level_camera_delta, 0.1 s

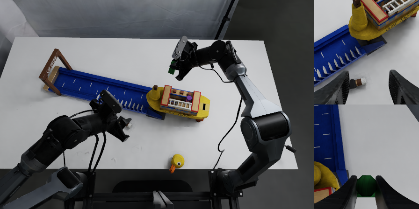R 83 641 444, -58 75 32, 41 -7 91, 21. L -103 610 211, 45 77 46, 68 4 -73, 46. Camera 851, 2 92 38, 100 -2 0

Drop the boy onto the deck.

R514496469498493501479 L500500500500500500499
